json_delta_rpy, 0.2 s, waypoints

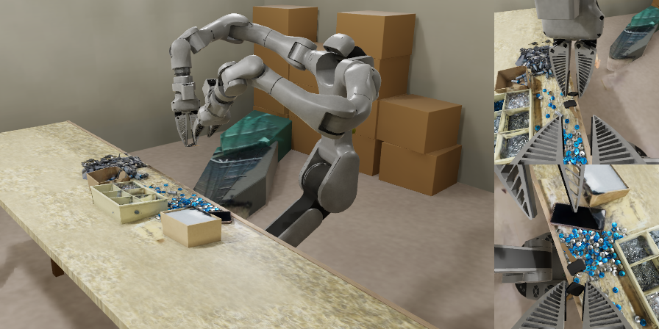R 524 -110 211, 0 31 -95, 100 -7 -2, 25. L 505 -8 270, 9 -71 -70, -99 -10 -3, 39. Camera 961 1686 797, -32 -88 -34, -94 34 0

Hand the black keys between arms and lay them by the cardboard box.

{"right": {"position": {"x": -11.4, "y": 34.1, "z": 29.6}, "rotation": {"roll": 3.3, "pitch": -1.2, "yaw": 4.7}, "grip": 0.18}, "left": {"position": {"x": 0.0, "y": 0.0, "z": 0.2}, "rotation": {"roll": -0.1, "pitch": 0.0, "yaw": 0.1}, "grip": 0.34}}
